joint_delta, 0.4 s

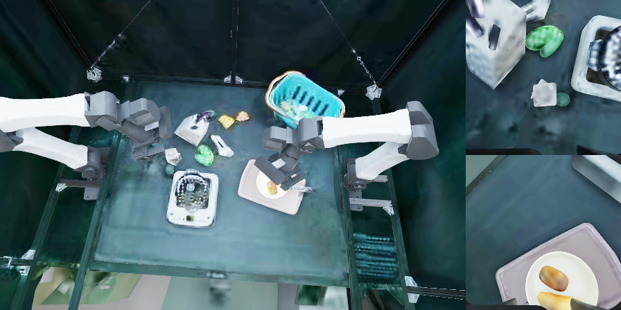R joints -2 84 60 -53 -27 -43, -26 -191 94, -43 25 -87, 71 69 -15, 67. L joints 8 69 59 -61 1 2, 49 250 135, 7 -33 -94, -98 -20 0, 74. Camera -307 -27 945, 39 0 -92, 4 -100 2

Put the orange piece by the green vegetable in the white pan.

R486397489410495480503 L500500500500500500501
